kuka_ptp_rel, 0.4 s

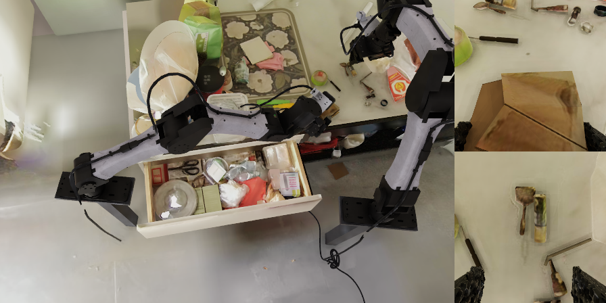R joints 5 122 107 -63 -2 -15, 460 -354 534, 20 6 -98, 33 -94 1, 61. L joints -70 157 125 4 -23 -12, 304 -240 462, 64 -63 -44, -70 -71 -1, 73. Camera -261 19 1340, 41 2 -91, 9 -100 2

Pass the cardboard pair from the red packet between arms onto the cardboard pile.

R: PTP_REL {A1 -0.05, A2 0.17, A3 0.14, A4 0.01, A5 -0.03, A6 -0.04}
R: GRIP(59.6)
L: PTP_REL {A1 0.00, A2 -0.17, A3 -0.31, A4 0.13, A5 0.00, A6 0.00}
L: GRIP(67.3)
